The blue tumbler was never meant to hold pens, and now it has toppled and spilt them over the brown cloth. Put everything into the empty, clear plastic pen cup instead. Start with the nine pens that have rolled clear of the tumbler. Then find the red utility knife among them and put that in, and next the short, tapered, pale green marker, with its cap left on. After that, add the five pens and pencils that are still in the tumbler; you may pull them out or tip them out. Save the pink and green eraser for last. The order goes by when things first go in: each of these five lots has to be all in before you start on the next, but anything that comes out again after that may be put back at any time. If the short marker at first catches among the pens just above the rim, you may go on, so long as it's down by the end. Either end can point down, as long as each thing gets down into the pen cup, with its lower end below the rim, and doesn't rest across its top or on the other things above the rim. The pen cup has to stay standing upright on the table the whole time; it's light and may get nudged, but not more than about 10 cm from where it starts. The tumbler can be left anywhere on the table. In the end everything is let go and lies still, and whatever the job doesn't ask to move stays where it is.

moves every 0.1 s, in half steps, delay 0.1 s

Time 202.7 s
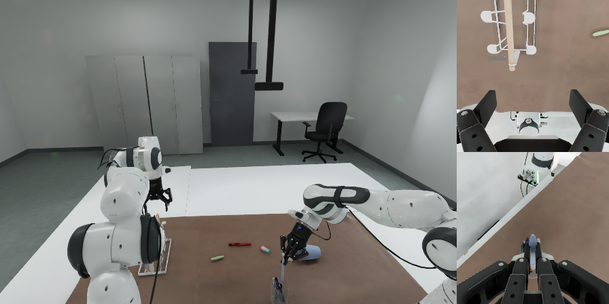C521 R553696434443567453435497576009e641606365 L417665477505599485599497511088e428609370

R501570486
R501560488
R503552488
R503544490
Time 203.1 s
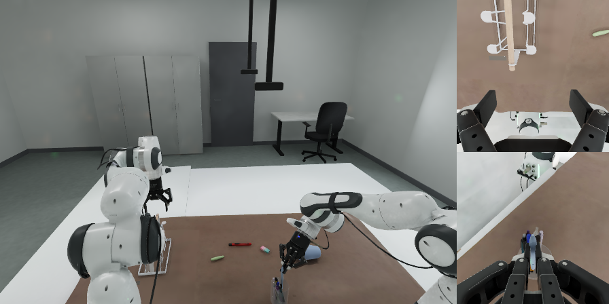C521 R553705433443567453435498576009e639606369 L417665477505599485599497511088e428609370

R503534490
R503530490
R503526490
R503526490
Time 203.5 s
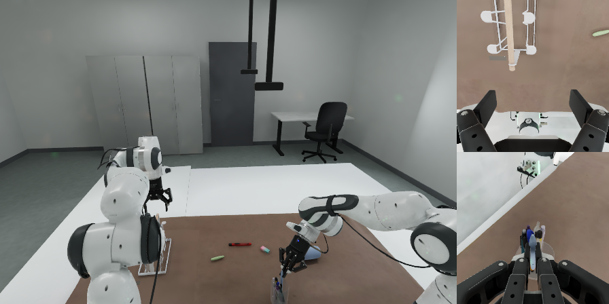C521 R553710433443567453435498576009e637606370 L417665477505599485599497511088e428609370

R505526490
R505528490
R505524492
R503518492502500502514
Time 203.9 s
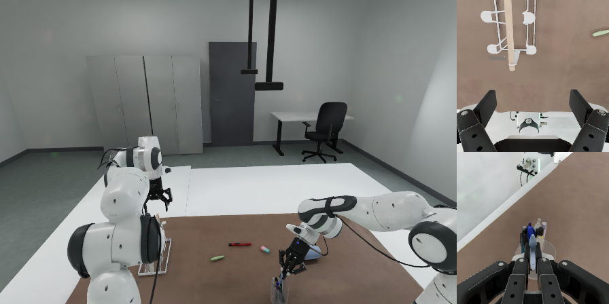C521 R553712433443567453435498576009e637606371 L417665477505599485599497511088e428609370

R503512492502500502512
R503508492502500502512
R503506492
R503506492
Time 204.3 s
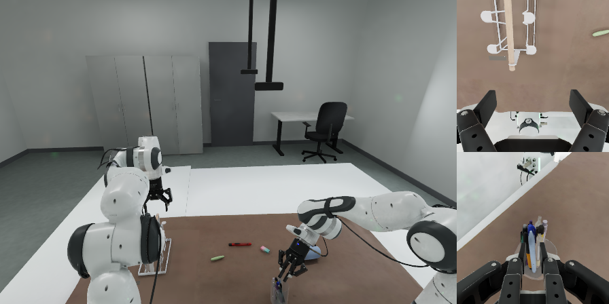C521 R553713433443567452435498576021e636606372 L417665477505599485599497511088e428609370

R503506492
R504504494
R502500494
R502498496
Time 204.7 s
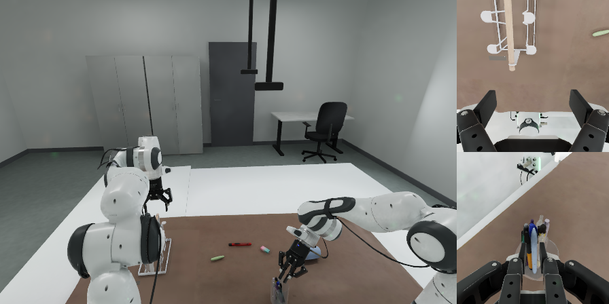C521 R553715432442567453435497576021e636606372 L417665477505599485599497511088e428609370

R502496498
R502494498
R502494498
R502494498
R502494498
R502496498
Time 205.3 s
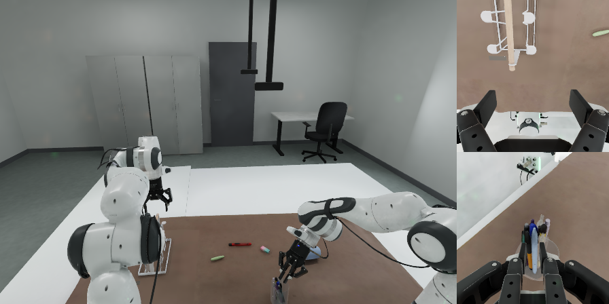C521 R553715432442567453435496576021e637606372 L417665477505599485599497511088e428609370

hold
hold
hold
hold
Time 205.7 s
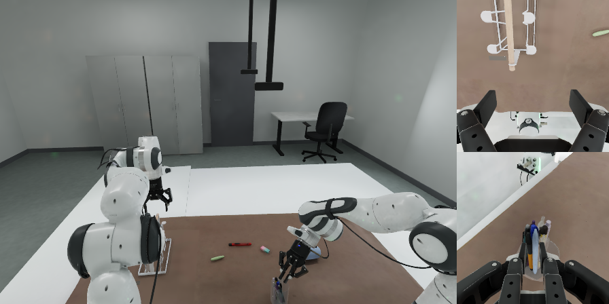C521 R553714431442567453435496576021e637606371 L417665477505599485599497511088e428609370

hold
R507480509
R517458515
R521448519493512491500
R522442524485522483500
R520452525480530475500
R518464525476532470500
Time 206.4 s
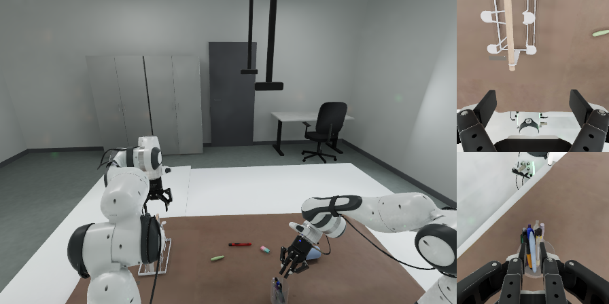C521 R554708434440566456441500581021e639606368 L417665477505599485599497511088e428609370

R516474525472534470500
R512480527472534468500
R510484531472534468500
R508486535472536468500
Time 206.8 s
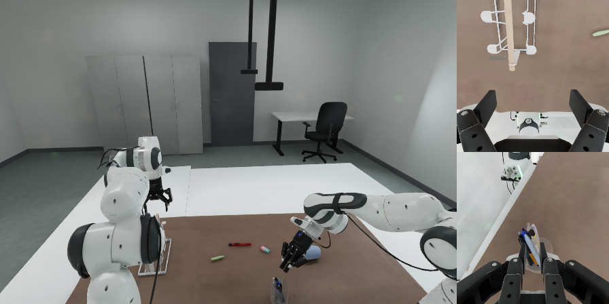C521 R554704436439568459459517590021e640606366 L417665477505599485599497511088e428609370

R503488540472536468500
R503490544472538468500
R499494550474538470500
R496498554474538470500
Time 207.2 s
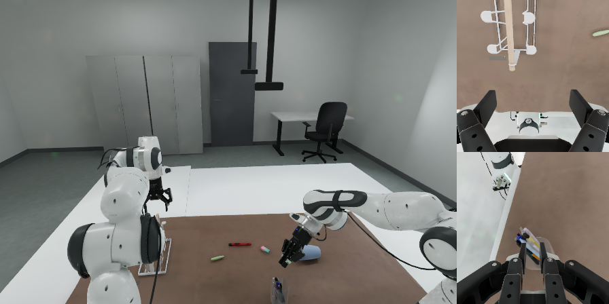C521 R553701440439569462481534592021e640606366 L417665477505599485599497511088e428609370

R494504558472538470500
R492508562472538470500
R489512567472538470500
R485516569472538470500
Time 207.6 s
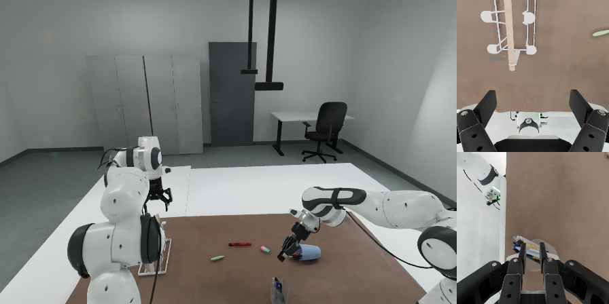C521 R552698445438571466506547588021e639606367 L417665477505599485599497511088e428609370

R483518571470538470500
R483518573470538472500
R483520577470538472506
R483522579472538472506
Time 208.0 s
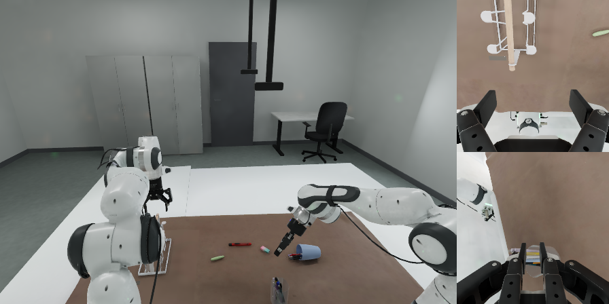C521 R549698452438572469529558576021e636606371 L417665477505599485599497511088e428609370

R481524579472540474508
R479524579472540474500
R479526579472540474500
R477528579472540476500
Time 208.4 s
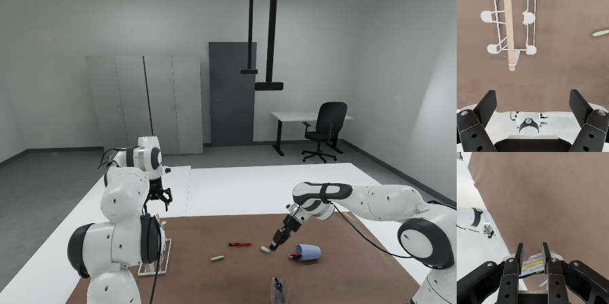C521 R546699460439574472550564558029e633607377 L417665477505599485599497511088e428609370

R476530581472540476500
R476532583472540476500
R476534583471540478506
R474536582471540478506
